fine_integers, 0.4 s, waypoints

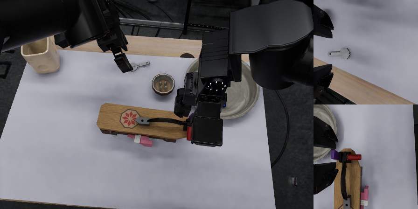R 400 -56 167, 1 0 -100, 4 100 1, 30. L 603 145 99, 12 -25 -96, 96 28 4, 57. Camera 155 21 759, 41 3 -91, 7 -100 0
39970,-5647,16704,655,31309,78,3019,60347,14522,9930,17399,23027,-1960,5686

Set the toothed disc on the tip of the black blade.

39976,-5652,16700,664,31313,80,2998,61214,14455,6699,16659,23795,-2181,5754
